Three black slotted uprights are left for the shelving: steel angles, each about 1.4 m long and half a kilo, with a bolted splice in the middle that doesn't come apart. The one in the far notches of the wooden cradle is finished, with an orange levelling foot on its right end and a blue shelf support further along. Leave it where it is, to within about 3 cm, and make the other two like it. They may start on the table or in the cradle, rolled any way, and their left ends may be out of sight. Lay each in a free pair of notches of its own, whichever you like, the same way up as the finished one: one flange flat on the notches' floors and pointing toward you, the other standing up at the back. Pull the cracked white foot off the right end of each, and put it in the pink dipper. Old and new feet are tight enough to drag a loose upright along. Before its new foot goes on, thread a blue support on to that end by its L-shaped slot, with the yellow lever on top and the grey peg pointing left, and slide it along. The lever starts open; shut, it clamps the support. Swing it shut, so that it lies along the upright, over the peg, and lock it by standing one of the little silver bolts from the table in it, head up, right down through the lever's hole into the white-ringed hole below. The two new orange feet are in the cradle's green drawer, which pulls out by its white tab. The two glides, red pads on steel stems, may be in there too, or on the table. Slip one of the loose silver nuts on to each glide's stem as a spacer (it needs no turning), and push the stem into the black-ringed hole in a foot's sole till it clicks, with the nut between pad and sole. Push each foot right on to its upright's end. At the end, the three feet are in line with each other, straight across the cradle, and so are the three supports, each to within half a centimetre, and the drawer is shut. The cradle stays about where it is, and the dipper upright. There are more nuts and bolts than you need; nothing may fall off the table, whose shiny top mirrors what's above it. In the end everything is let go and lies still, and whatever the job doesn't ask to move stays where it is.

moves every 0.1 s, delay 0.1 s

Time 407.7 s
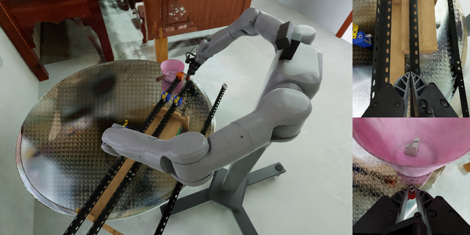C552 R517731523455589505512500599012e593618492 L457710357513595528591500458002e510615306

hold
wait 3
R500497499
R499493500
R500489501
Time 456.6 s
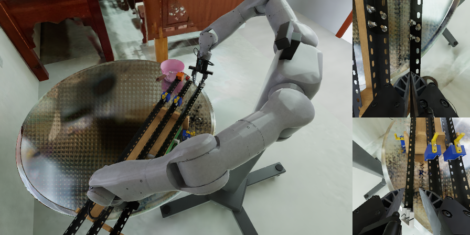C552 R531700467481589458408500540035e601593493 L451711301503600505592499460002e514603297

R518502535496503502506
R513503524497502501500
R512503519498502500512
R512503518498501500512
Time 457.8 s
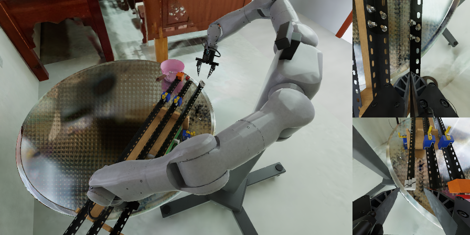C552 R540700485476583449409499541055e610598495 L451711301503600505592499461002e514603297

R505502507499501500500
R505502506
R504502505
R503501502
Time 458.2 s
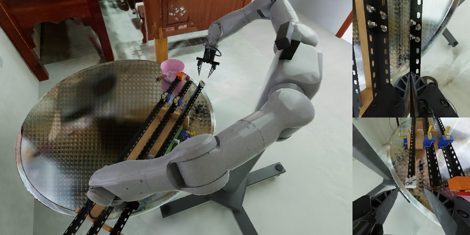C552 R541700487476582448409500541055e610598495 L451711301503600505592499461002e514603297

R502501502
R502501502
R502501502
R502501502
R502501502
R502501502
R502501501
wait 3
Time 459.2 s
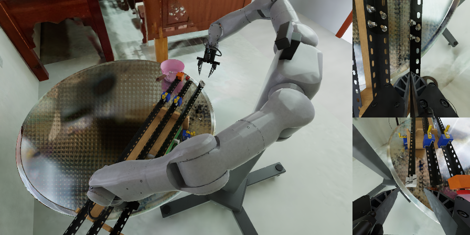C552 R542701487476582448409500542055e610599495 L451711301503600505592499461002e514603297

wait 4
R499510496
R499519492
R501515492
R499512492
R495511492
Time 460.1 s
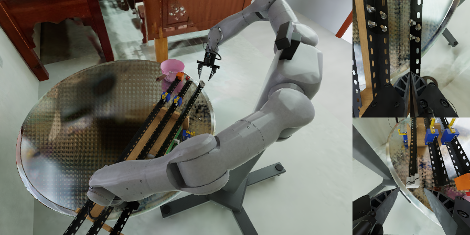C552 R542706485476582448409500542055e608600495 L451711301503600505592499461002e514603297

R496511491
R497507495
R498505496
R497505496
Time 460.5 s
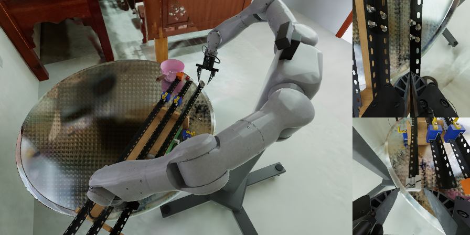C552 R541710483476582448409500542055e605602495 L451711301503600505592499461002e514603297

R497505495
R497505495
R497504496
R497504497
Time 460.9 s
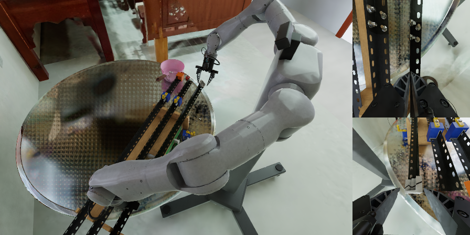C552 R540712481476582448409500542055e604602495 L451711301503600505592499461002e514603297

R497504497
R497503497
R498501498
R498500499
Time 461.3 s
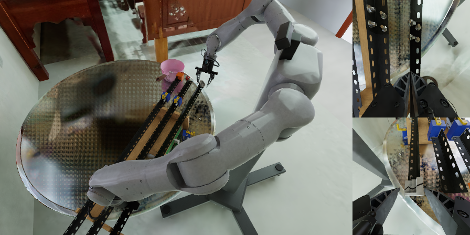C552 R540713480476582448409500542055e603603495 L451711301503600505592499461002e514603297

R498500500500500500460
R498500500500500500460
R498499500500500501460
R499499500500500501467
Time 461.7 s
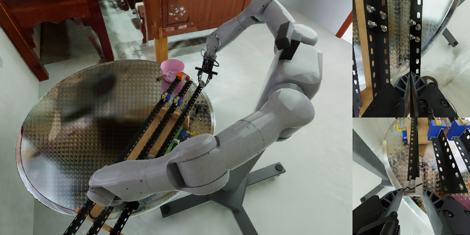C552 R540714480476582448409500542034e603603495 L451711301503600505592499461002e514603297

R499500500500500500467
R499500500500500500467
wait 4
R501499504
R503499509
R505500513
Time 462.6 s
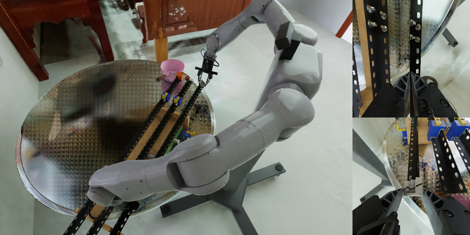C552 R540713481476582448409500542034e603603495 L451711301503600505592499461002e514603297

R507501515
R506501513
R505501511
R504500507
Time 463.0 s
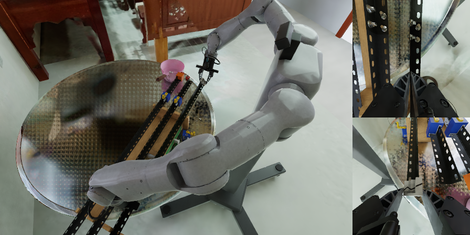C552 R541713485476582448409500542034e604604495 L451711301503600505592499460002e514603297

R504500506
R504500506
R504500505
R504501505
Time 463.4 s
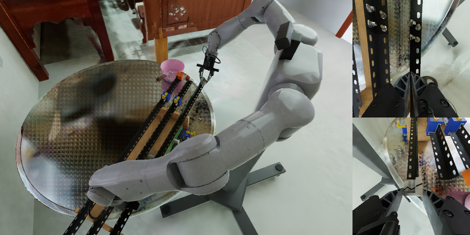C552 R543713488476582448409500542034e604604495 L451711301503600505592499460002e514603297

R503501505
R503500503
hold
hold
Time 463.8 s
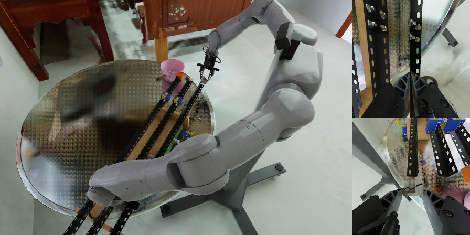C552 R543713489476582449409500542034e604604495 L451711301503600505592499460002e514603297

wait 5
R494490507504498501490
R488480515508497501490
R477483522513496502490
R472492525517494503490
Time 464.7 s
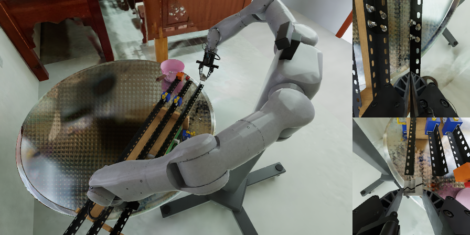C552 R541709493477586454408496539034e604602495 L451711301503600505592499460002e514603297

R480497515511496502490
R481498515511496501490
R476499523516495502490
R480497515511496502490
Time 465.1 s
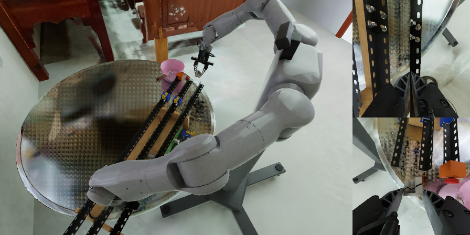C552 R533709501477593470406487531034e599598494 L451711301503600505592499461002e514603297

R481498515511496501490
R477499523516495502490
R481498514510496502490
R482498514510496501490
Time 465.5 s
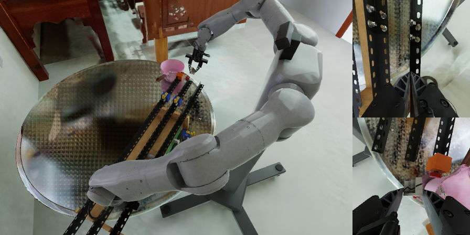C552 R524708508476596486404480521034e593597492 L451711301503600505592499461002e514603297

R476499523516495502490
R481499514511496501490
R482499513510496501490
R477499522515495502490
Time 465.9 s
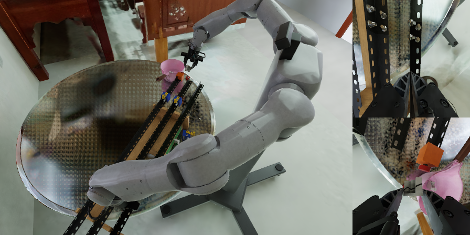C552 R517707515475597500404475512034e587596489 L451711301503600505592499461002e514603297

R483499515511496501490
R482500514511496501490
R476500522516495502490
R482500513511496501490
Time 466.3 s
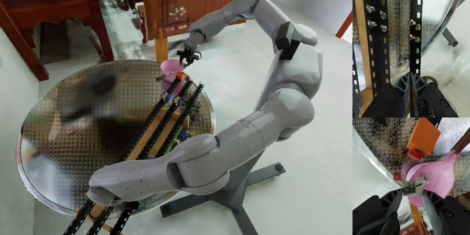C552 R509707523472595516404471501034e582597487 L451711301503600505592499461002e514603297

R485503511509496500490
R481506519512496501490
R482516515509497501490
R488525509505498501490
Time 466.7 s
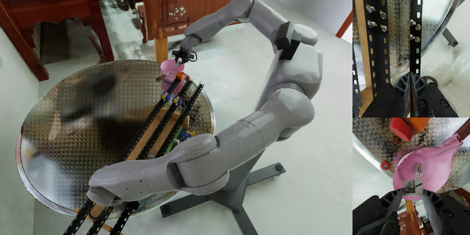C552 R502708529469591529405470491034e576601483 L451711301503600505592499461002e514603297

R493529506
R495527503
R495523501
R496514500
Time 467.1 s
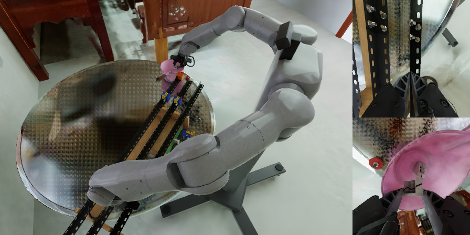C552 R499718532468589532405470489034e571611481 L451711301503600505592499461002e514603297

R498512499
R499513499
R497511500
R497510500
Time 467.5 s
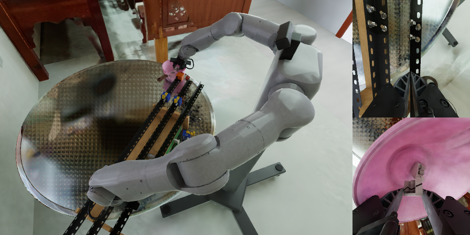C552 R499722533468589531405470489034e570616479 L451711301503600505592499461002e514603297

R497508500
R497507499
R498506498
R498506498
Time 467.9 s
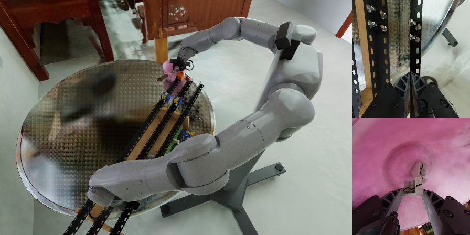C552 R498725533468589532405470489034e569620477 L451711301503600505592499461002e514603297

R498506499
R498505499
R499504498
R500504496
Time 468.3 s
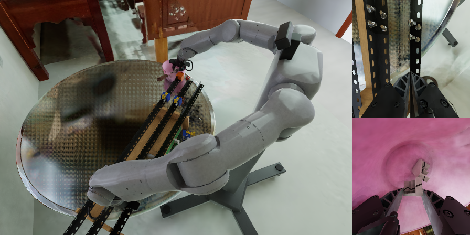C552 R497726534468589532405470488034e568623476 L451711301503600505592499461002e514603297

R500505496499500499514
R500504496499500499513
R500504496499500500511
R501505496
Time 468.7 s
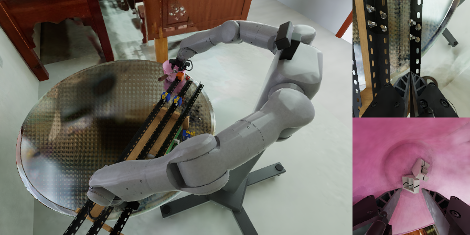C552 R497726534468589532405471489045e568623476 L451711301503600505592499461002e514603297

R501505496
R501505496
R501505496
R502505496
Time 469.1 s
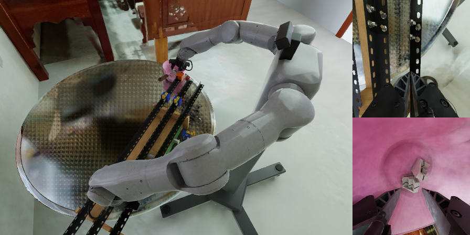C552 R497726534468589532405470489045e568623476 L451711301503600505592499461002e514603297

R502505496
R502505496
R501505496
R501505496
R502505496
R502505496
R502505496
R502505496
R502505496
R502505496
R502505496
R500497496
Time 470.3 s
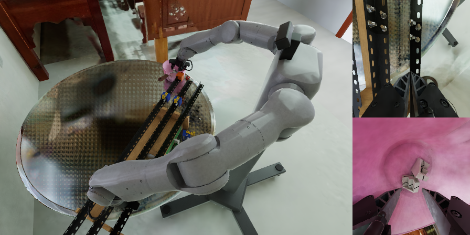C552 R497726534468589532405470489046e568623476 L451711301503600505592499461002e514603297

R498488496
R495482498
R493479501501500501500
R487487498504500503494
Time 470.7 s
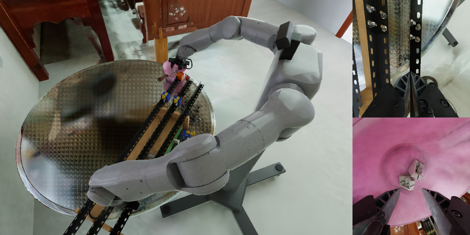C552 R496721533469590531405471489046e568619477 L451711301503600505592499461002e514603297

R481495495505500505494
R478501489505499506490
R478502489505500506493
R480503488505500505491
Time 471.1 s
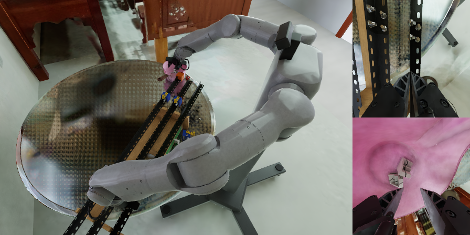C552 R489719531463585537407465487036e567617476 L451711301503600505592499461002e514603297

R481503490504500504494
R485502492503499503500
R488501496
R490501498
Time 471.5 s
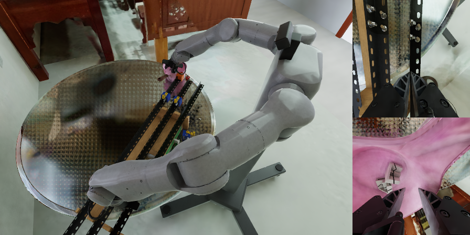C552 R483719528458581542409461484029e564620473 L451711301503600505592499461002e514603297

R494501499
R494501498
R494501498
R493500498
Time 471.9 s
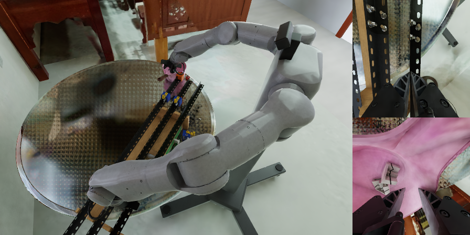C552 R481720529458581542409461484029e563623471 L451711301503600505592499461002e514603297

R493501498
R493501498
R493501498
R495501498
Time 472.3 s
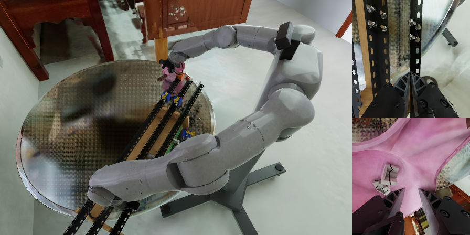C552 R479720529458581542409461484029e562626469 L451711301503600505592499461002e514603297

R497501498
R498501498
R498500498
R499500498
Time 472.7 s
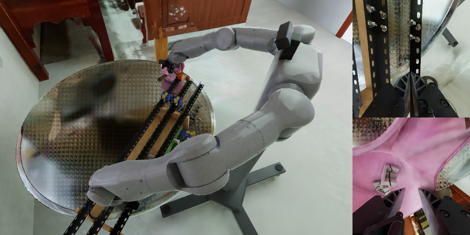C552 R478720529458580542409461484029e562627468 L451711301503600505592499461002e514603297

R499500498
hold
hold
hold
